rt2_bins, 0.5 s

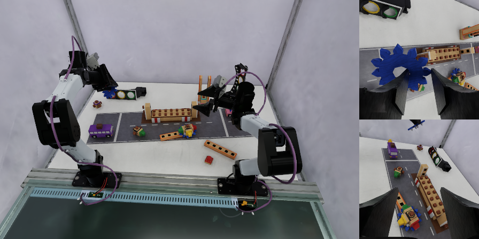R 251 -113 263, 25 97 7, 93 -26 27, 71. L 360 291 250, 80 -31 -51, -3 -88 48, 37. Camera -459 -83 819, 72 5 -69, 6 -100 -1

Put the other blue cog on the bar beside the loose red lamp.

0 121 144 128 128 124 137 50 138 79 152 92 109 103 255
